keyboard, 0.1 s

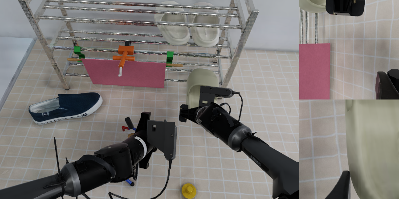R 171 658 406, 9 83 56, 99 0 -15, 92. L 13 586 299, 34 69 64, -5 69 -72, 15. Camera 764, 0 81 58, 100 0 0

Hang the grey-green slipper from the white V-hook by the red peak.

R> a1 r1 s17 q2 x41 L> x15
